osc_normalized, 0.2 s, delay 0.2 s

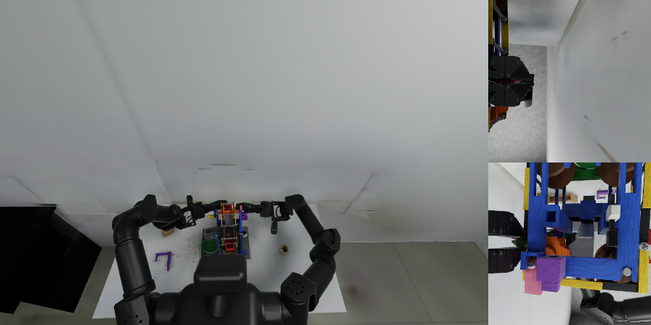R 476 -59 238, 9 100 0, -3 0 100, 15. L 504 11 234, 29 -96 -1, 0 -1 100, 3. Camera -91 -56 1232, 67 -3 -74, -2 -100 2

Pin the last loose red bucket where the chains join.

[0.002, -0.001, -0.001, 0.000, 0.001, -0.004, 1.00, -0.001, -0.002, 0.000, 0.000, 0.000, 0.000, 0.73]
